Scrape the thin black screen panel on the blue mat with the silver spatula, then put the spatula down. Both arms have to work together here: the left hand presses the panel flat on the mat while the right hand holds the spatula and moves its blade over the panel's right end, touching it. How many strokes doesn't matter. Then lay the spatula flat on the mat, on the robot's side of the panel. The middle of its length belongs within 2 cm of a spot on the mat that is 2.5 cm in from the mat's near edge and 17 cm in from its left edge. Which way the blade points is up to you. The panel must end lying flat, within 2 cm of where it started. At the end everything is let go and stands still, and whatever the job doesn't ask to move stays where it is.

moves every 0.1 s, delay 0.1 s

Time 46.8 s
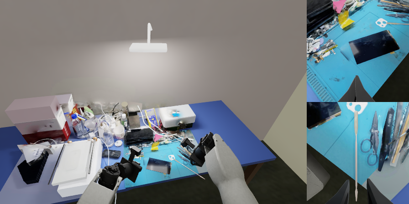C535 R549686364480596518563499578024e568649248 L480676357543566562582500443000e427652219 E500536

R498521500e483499499 L511509516500502500500e503498517
R499525502e481499498 L514515522500503500500e504497524
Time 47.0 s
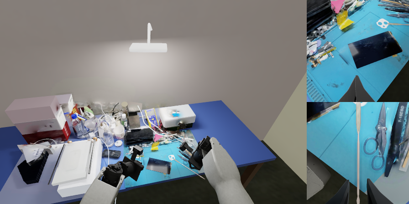C535 R548691364481597515563500578024e567649248 L482678359543566561582500443000e428652221 E500536

R495522499 L510512520
R492516495 L509508520501501500500
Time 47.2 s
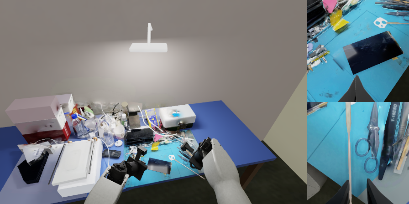C535 R551694366482597518563498577024e563649248 L486682361545567559580500440000e428651225 E500536

R496510498 L512510520501502500500
R497507500 L513512519
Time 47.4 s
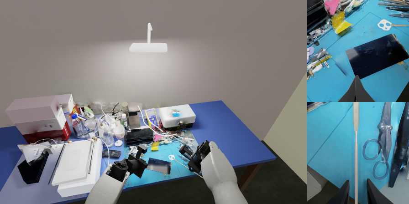C535 R549699364481597516563499578024e562649247 L486685366545566560580500440000e430651229 E500536

R498503500 L509505511
R498502500 L507503509500501500500
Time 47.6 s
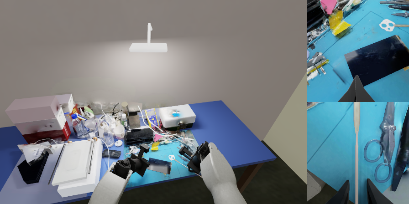C535 R548701364481597516563499578024e561649247 L488688369545567559580500439000e432651233 E500536

R499503500 L507504509
R498503500e492498501 L507504510500502500500
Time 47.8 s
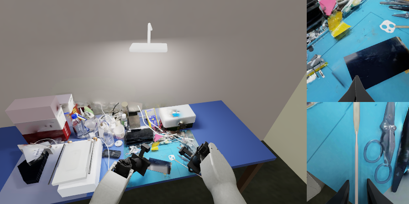C535 R548701365481597516563499578024e561649247 L489689370545567559579500439000e433651234 E500536

R498503500e492498501 L507502509
R497503500 L506502508
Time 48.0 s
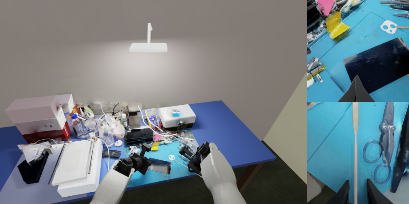C535 R549701365480597516563500578024e560649247 L491691372546567558579500438000e433651236 E500536

R498503500 L505502507
R498504500 L507502506
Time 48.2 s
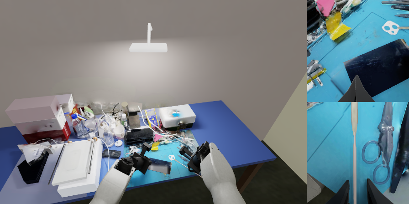C535 R549701365480597517563500578024e560649248 L491692373546567558578500438000e434650238 E500536

R498505500 L507501506500501500500
R499506499 L506500505
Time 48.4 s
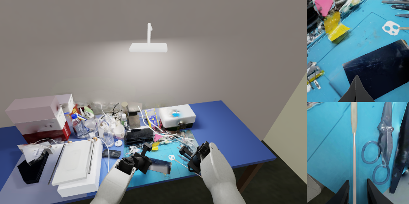C535 R549701365480597517563500578024e560649248 L492693374546567558578500438000e435650239 E500536

R499505499 L503498504
R500505499 L502497502
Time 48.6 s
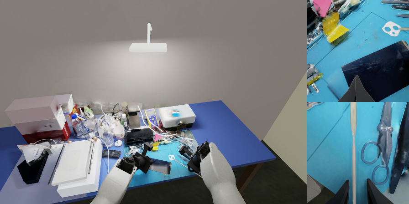C535 R548701365479596517563500578024e559649248 L492693375546567558578500438000e435650239 E500536

R500505498 L502498500
R500505498 L502498500
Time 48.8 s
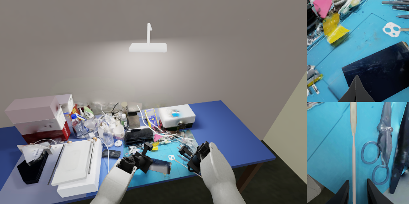C535 R548701365479596517563500578024e559649248 L492693375546567558578500438000e436650240 E500536

R499505498 L503498500
R500505498 L502497500
R500505498 L502498500
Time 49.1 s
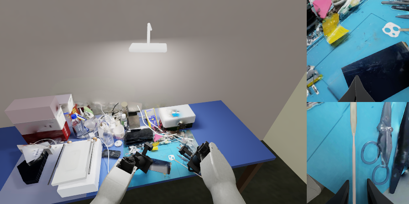C535 R548701365479596517563500578024e559649248 L493693375546567558578500437000e436650240 E500536

R499505498
R499505499
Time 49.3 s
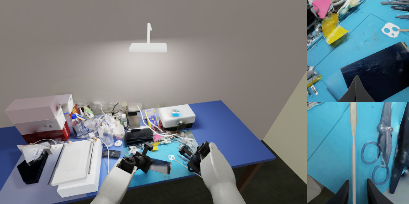C535 R548701365479596517563500578024e559649248 L493693375547567558578500437000e436650240 E500536

R499505498 L500498500
R499505498 L500498500
R499505499
R499505499
R499502498499500500476
R500499498499500499476
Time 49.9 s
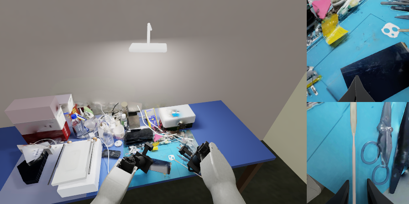C535 R548701365479596516563501578017e559649248 L493693375547567558578500437000e436650240 E500536

R500500500500500500490 L500500500 B500500500
R500500500500500500500
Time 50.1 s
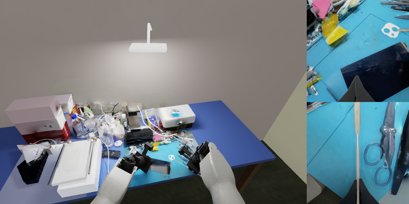C535 R547701365479596516562501578004e559649248 L493693375547567558578500437000e436650240 E500536

hold
hold
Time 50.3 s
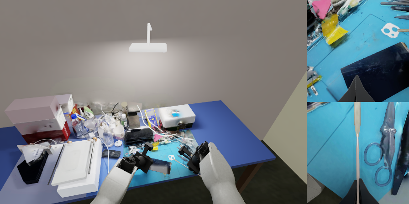C535 R547701365479596516562501578004e559649248 L493693375547567558578500437000e436650240 E500536

R499488500
R499478500
R499480501
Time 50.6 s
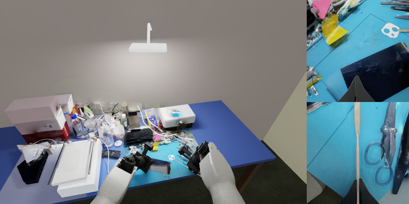C535 R547701365479597515562501578004e559649248 L493693375547567558578500437000e436650240 E500536

R500486503500494497497 L501504500
R499489502498488493497 L501508501
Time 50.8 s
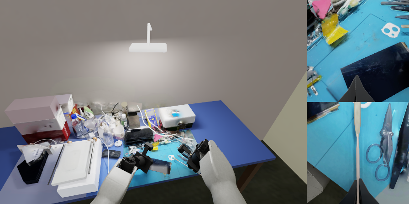C535 R546696365479597515561501579004e561649248 L493693375547567558578500437000e436650240 E500536

R498489502497484491497 L501511501
R500489505498483491497 L501510501
